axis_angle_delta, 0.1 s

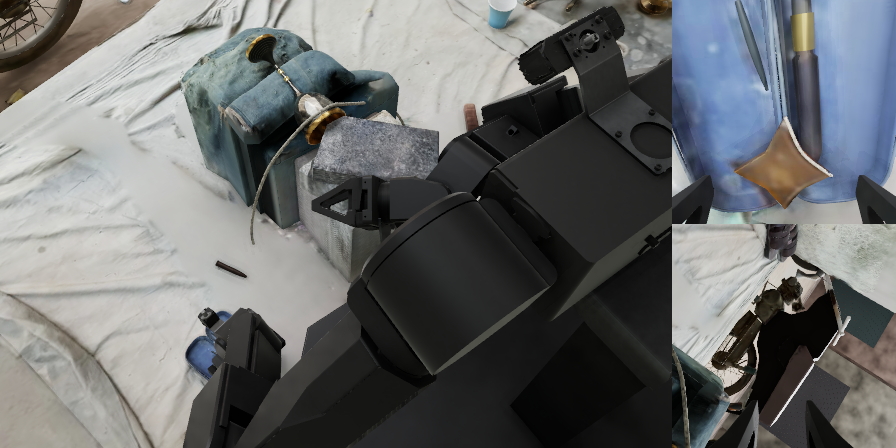R 279 148 399, 67 66 -34, -12 54 83, 26. L 261 327 40, 0 1 -100, 24 -97 0, 79. Camera -128 414 1155, 42 -30 -86, -58 -82 0

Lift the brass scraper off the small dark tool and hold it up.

right position: 0.0 0.0 0.0; rotation: -0.31 0.15 0.94 0.1; gripper: 2.7
left position: 0.1 0.0 -0.4; rotation: -0.71 -0.03 -0.71 0.3; gripper: 8.0
